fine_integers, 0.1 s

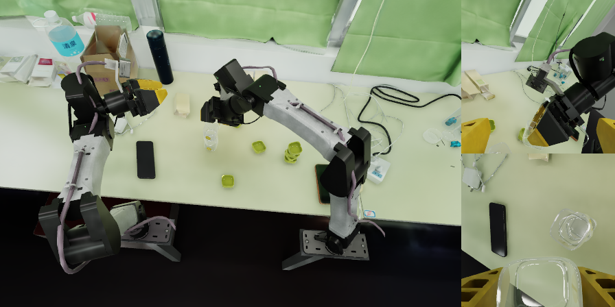R 306 96 205, 21 53 -82, 24 -84 -49, 48. L 296 233 334, 49 -87 0, -74 -42 52, 78. Camera -161 25 852, 48 1 -88, 7 -100 2
30552,9618,20532,-25627,-2321,-3688,4764,29636,23285,33389,16518,-4304,11871,7826

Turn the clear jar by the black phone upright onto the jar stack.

31300,9685,19237,-26842,-4247,-5865,3680,29647,23295,33404,16518,-4304,11874,7840
